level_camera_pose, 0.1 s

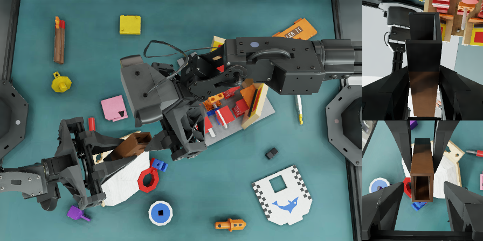R -47 532 87, -60 72 -35, -36 14 92, 42. L -86 578 63, 85 47 26, -36 14 92, 23. Camera 784, 3 98 21, 100 -3 0
R488633272440572465464514592042 L478645266585547526464514592023

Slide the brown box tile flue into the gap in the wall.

R487636271441573465464515592042 L478645266585547526464514592000
